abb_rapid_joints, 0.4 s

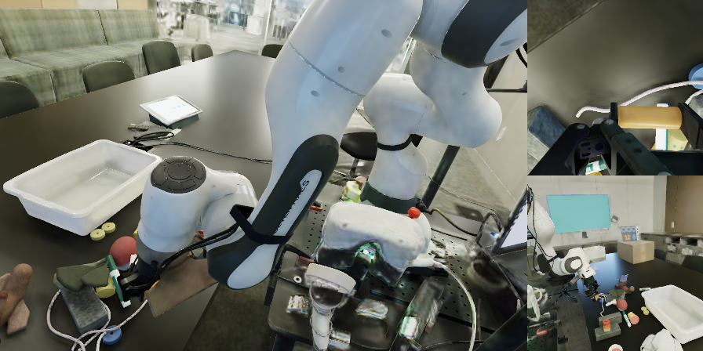R joints 75 41 -28 -129 16 169 70, 429 329 93, 25 -12 -96, 55 84 4, 55. Camera 181 675 644, 16 -84 -52, -95 -28 16
MoveAbsJ [74.6,41.2,-28.5,-129.0,15.9,168.7,69.7], vmax, fine, tool0;
g_MoveTo 55.4;

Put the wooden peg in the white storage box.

MoveAbsJ [73.8,30.3,-34.5,-132.6,10.5,162.9,60.8], vmax, fine, tool0;
g_MoveTo 15.7;
